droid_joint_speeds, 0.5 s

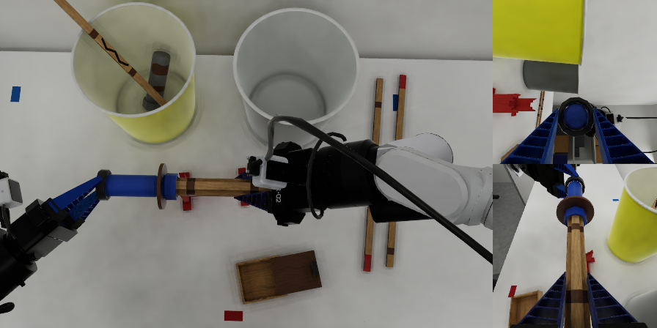R joints -73 -67 80 -107 51 -30 25, 347 -5 214, 1 82 -57, 100 -1 0, 28. L joints 5 69 -34 -97 21 -48 -26, 350 218 213, 70 -71 1, 1 2 100, 48. Camera 183 -17 1034, 24 0 -97, 1 -100 0

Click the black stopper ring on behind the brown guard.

[0.00, 0.00, 0.00, 0.00, 0.00, 0.00, 0.00, 0.89, 0.00, -0.13, -0.01, -0.23, 0.00, 0.29, 0.14, 0.66]
